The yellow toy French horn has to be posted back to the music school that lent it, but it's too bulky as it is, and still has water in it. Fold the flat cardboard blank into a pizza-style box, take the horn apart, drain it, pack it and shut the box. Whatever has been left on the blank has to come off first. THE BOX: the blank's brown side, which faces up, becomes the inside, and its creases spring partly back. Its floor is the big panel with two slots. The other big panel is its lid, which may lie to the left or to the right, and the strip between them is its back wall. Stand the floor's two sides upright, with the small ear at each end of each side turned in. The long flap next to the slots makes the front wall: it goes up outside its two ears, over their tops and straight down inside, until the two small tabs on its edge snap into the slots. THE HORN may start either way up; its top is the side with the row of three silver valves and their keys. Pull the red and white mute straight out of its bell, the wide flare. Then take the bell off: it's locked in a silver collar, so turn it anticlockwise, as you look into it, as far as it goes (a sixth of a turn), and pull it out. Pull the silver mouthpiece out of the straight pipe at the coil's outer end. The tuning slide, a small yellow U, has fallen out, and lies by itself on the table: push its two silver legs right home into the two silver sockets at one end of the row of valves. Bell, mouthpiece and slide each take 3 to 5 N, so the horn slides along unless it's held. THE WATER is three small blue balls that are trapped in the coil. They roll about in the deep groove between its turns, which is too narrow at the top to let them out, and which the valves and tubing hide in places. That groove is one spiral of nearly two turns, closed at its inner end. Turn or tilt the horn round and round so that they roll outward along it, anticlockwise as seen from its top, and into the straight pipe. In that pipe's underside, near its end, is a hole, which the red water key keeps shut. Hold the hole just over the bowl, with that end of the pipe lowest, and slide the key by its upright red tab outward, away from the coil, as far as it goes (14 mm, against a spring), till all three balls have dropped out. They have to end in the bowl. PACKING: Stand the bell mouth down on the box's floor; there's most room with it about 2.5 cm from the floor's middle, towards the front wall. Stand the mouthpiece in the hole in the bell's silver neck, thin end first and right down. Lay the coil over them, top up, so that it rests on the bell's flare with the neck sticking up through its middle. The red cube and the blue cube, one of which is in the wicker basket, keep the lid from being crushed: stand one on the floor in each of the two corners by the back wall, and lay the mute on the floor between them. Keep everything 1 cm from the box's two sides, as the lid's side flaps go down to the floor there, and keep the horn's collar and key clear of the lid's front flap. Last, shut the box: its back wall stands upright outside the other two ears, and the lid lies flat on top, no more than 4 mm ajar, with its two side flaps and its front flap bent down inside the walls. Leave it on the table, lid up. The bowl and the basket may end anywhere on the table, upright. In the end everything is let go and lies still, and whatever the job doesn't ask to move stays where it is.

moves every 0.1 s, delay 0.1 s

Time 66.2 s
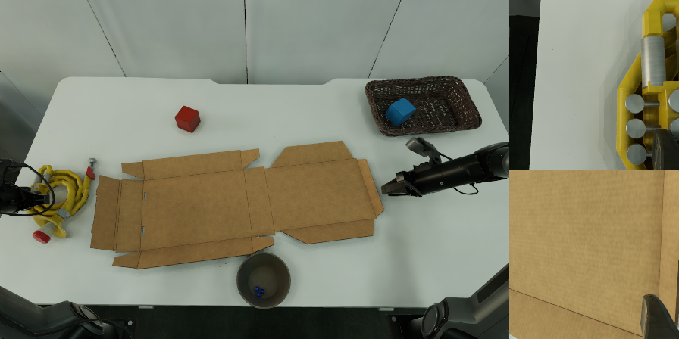C561 R581678329439579510579560510020 L360681329497587549600502502014

L505505499500500496490
L505505499500500497490
L506505499500500497490
L505505499500501497490
L505504498
L504503498
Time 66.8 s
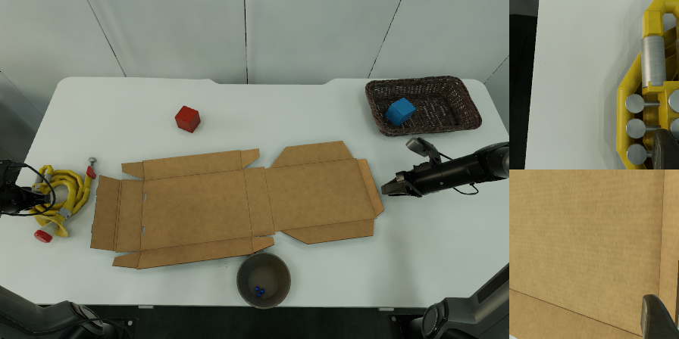C561 R581678329439579510579560510020 L360682329498587549600501503014

L503502499
L502502499
L502502499
L502502499
L501502499
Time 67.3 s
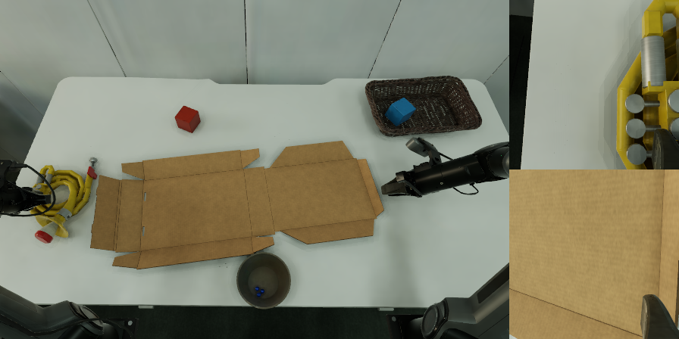C561 R581678329439579510579560510020 L361682329499587550600500502014

L501501499
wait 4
R492513502500500498500 L501501499500500500515
R485525505500500497500 L501501499500500500515
R485527505501500497500 L501501499500500500513
R488523503 L498499500
R494513502 L497497501
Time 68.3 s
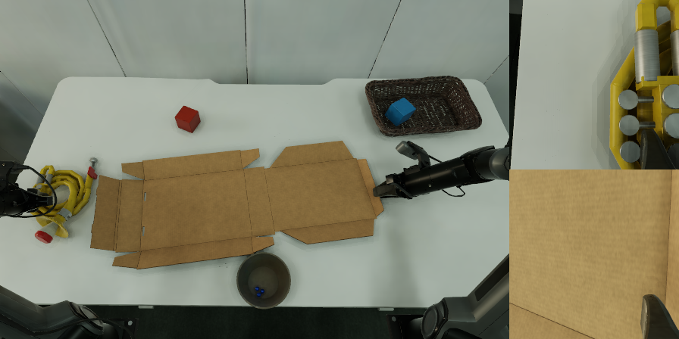C561 R577684330440579510580559510020 L362683329501587549600498501028

R497508500 L497497501
R499504499 L497483498
R499503499 L498469494
R499503499 L498468493
R499503499499500498479 L500464492
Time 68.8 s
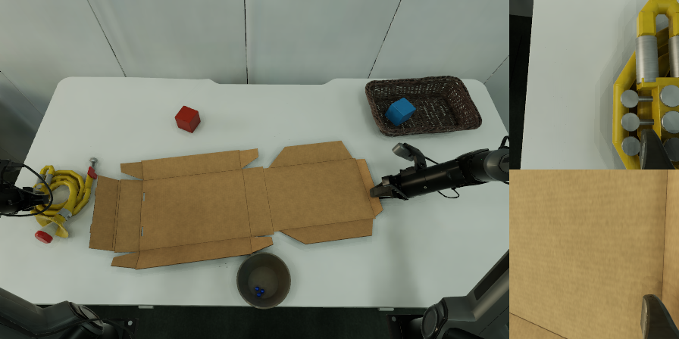C561 R577686331440579511580559511020 L361680328500587550600499502028

R499502499499500499479 L501461491
R500501499499500499492 L500469493
L499480496
L497490500
L496492502
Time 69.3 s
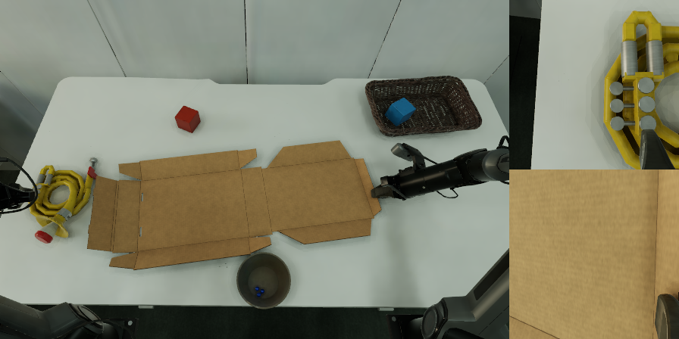C561 R577686331441580511581558510004 L362669325502587549600497501028

R507501495500501497496 L496492502
R514500490500503495496 L496492502
R521500487501504492496 L496493502
R526500486501504490496 L497496502
R529500487502505489496 L499498501
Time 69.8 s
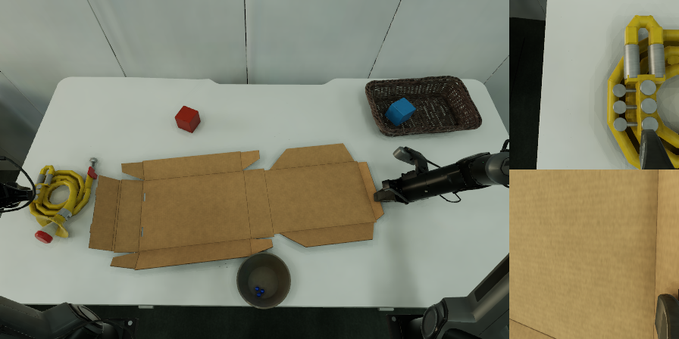C561 R579686328444582512583555508004 L361667325500587550600499501028

R530500488502505489496
R531500488502505489496
R531500488501505488496
R531500488501505488496
R531501487501505488496
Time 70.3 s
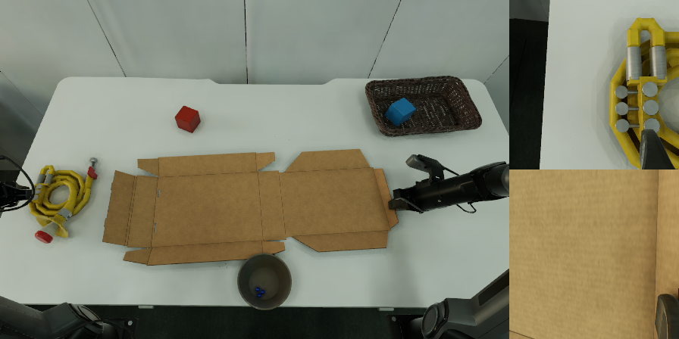C561 R586686323453587515588547504004 L361667325500587550600499501028

R531501487501505488496
R532501486501505488496
R533501486501505487496
R533501486501506487496
R533501486501506487496
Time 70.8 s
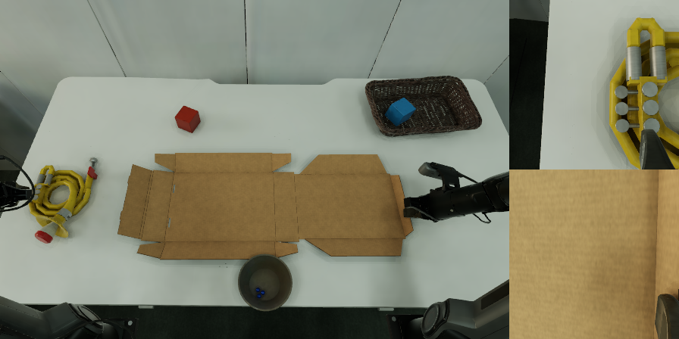C561 R595686317465592517593536499004 L361667325500587550600499501028

R534502486500506487496
R535502486500505487496
R535502486500505487496
R536502485500506486496
R535503484499506486496
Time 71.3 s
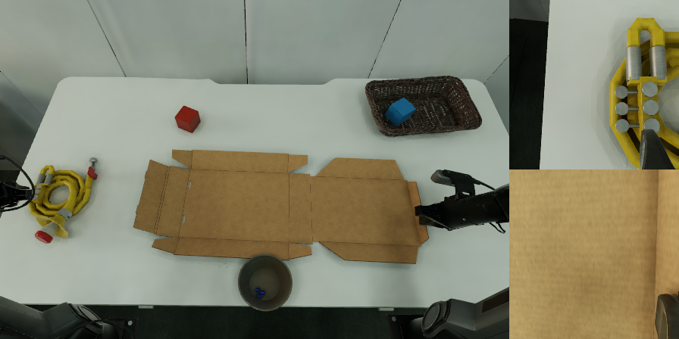C561 R603685312477595519597525494004 L361667325500587550600499501028

R536503484499506486496
R536503483499506486496
R529503487500505489496
R521503491500504492496
R515503495500502495496 L514502494497500497500
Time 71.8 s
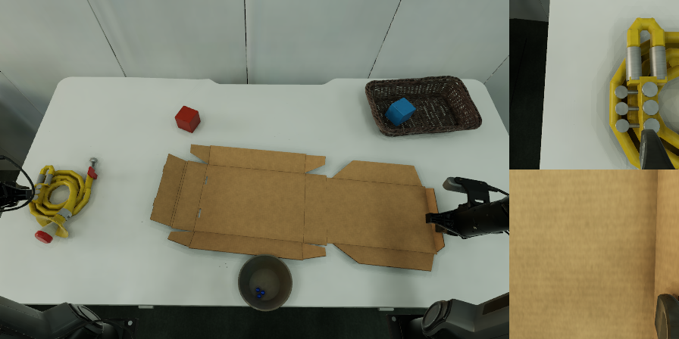C561 R612685307490598518599512488004 L361667325500587550600499501028

R500500500500500500496 L500500500500500500500
R500500500 L500500500
hold
L500501502
R501500500500500500526 L514503497498501498494
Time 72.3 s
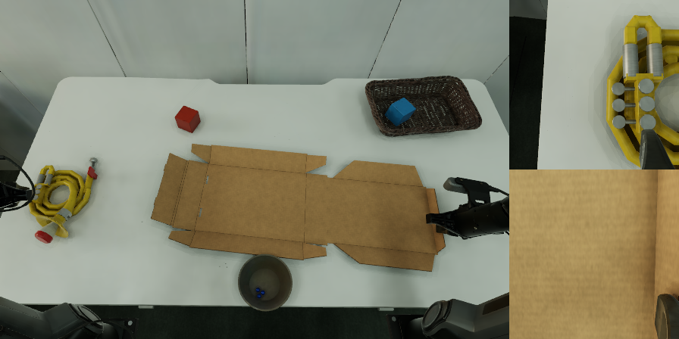C561 R613685307491598518599512488004 L362666325500587549600499502028

R501500500500500500526 L528505493495502496494
R501500500500500500519 L541506489492503494500
L535507490493503495500
L536507489493503495495
L539507488492503494495
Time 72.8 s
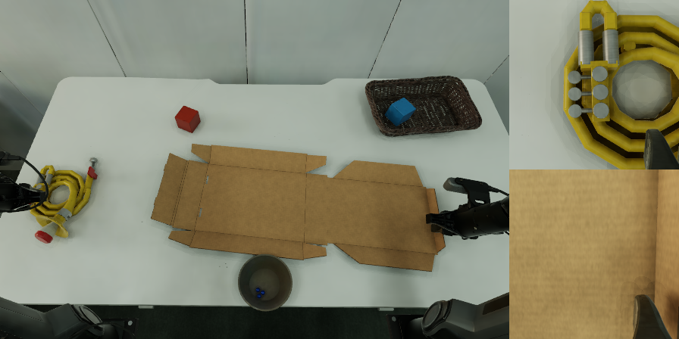C561 R613685307491598518599512488029 L372667323505590544600495499021

L544507487491504493500
L535506489493503495500
L536507488493503495500
L539507487492503495500
L544507485491504494500
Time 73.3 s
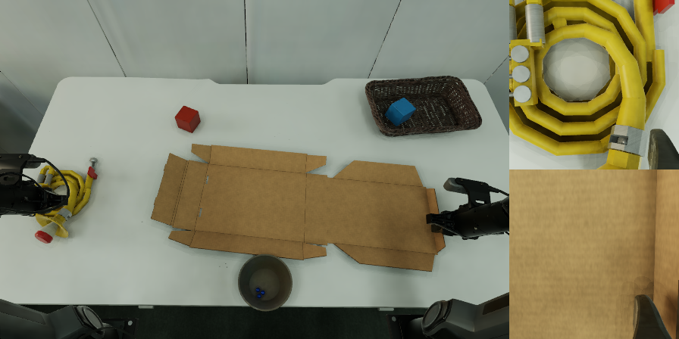C561 R613685307491598518599512488029 L386668319513593535599488495018

L535506487493503495500
R499488500 L535506487493503494492
R497476500 L538507487492503494492
R495466499 L545507485491504494500
R494471500 L536506487492503495500
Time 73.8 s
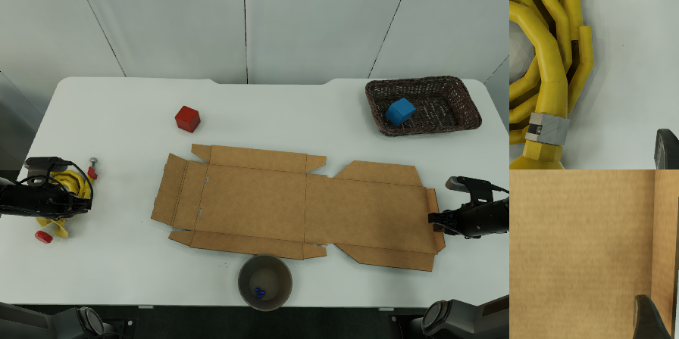C561 R613683307491598518599511488029 L399669316520594527598481493011

R482481497498500503495 L535506486492503495500
R470490495497499505495 L538506486492503494500
R460493492496499506500 L544506484491504494500
R466496491496499505500 L535506486493503495500
R465497490496499505495 L535505486492503495500
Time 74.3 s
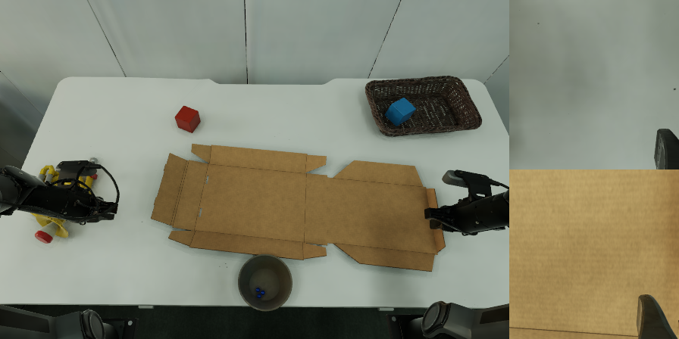C561 R605676306487598516598515488025 L416671311528595515596473490011

R462498490496499506495 L538506485492503495500
R456498489496499506500 L544506484491503494500
R464498490496500506500 L535505486492502495500
R464497490496500506494 L535504487492502494489
R461497490496500506494 L539505486492502493489
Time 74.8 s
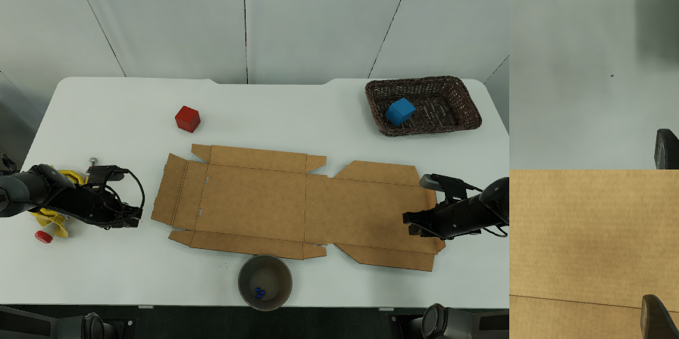C561 R592676302482598510598519490020 L429672308533594506594468488011

R455497489496500507500 L545506483490503493500
R464497491497501506500 L536507485491502494500
R463497490496501507494 L521506488493500496500
R459497489496500507494 L510505492495499498500
R453497487495500508500 L505505493496499498500
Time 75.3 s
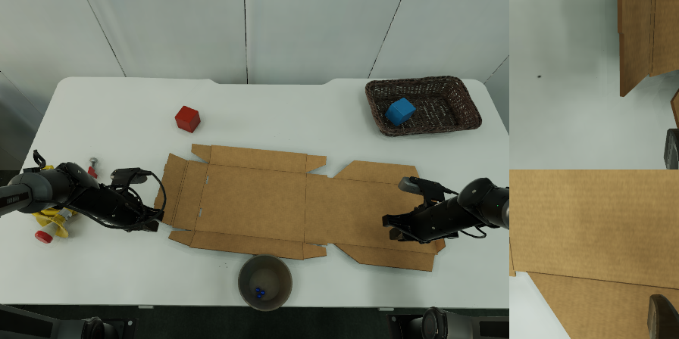C561 R578675299475597505596526491011 L442672305539592498591461487000

R466497489496501506500 L504505494496499499500
R466497489496501506500 L503505494497499499500
R462497489496500506500 L503505494497499499500
R457497488495500507500 L503504495
R467497490496501506500 L502502497
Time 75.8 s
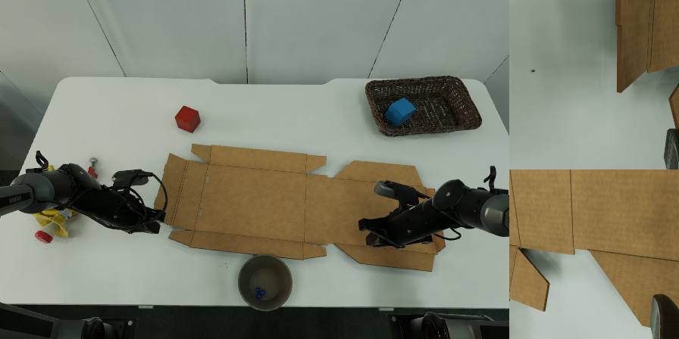C561 R563675296467595500594532491010 L443673304540592497591460489000

R472498491496501505490
R474499491496500504490
R476499491496500504500
R479499492497501504500
R483500494497501503500
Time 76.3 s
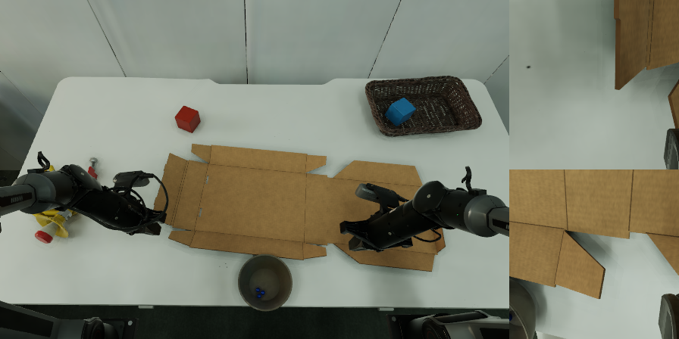C561 R553674294463593496593537491000 L443674303540591496591460489000

R485500494498501502500
R487501495498502502500
R489500496498502502500
R489501496498502502500
R489501495
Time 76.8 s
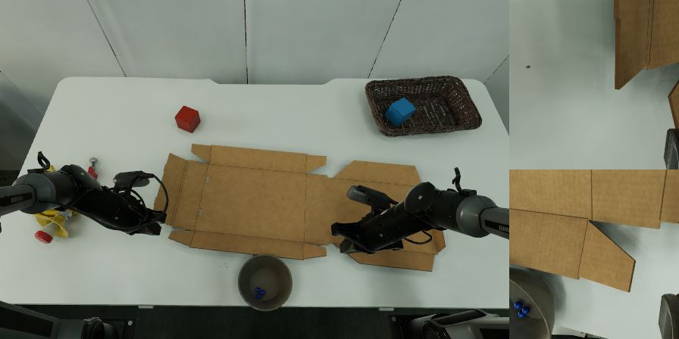C561 R548674292459591494591540491000 L443674303540591496591460489000

R492501497
R496501498
R498501498
R498501498
R498501498
R498501498
